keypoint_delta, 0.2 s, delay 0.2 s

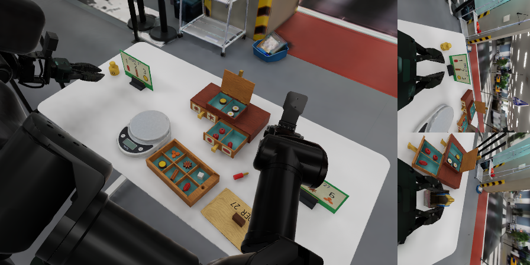R 264 680 570, 33 63 70, 91 0 -43, 42. L -378 700 887, 75 47 47, 54 0 -84, 29. Camera 805, 0 76 65, 100 0 0

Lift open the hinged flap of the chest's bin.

R498503500478500510519500490 L500500500502500496498500504
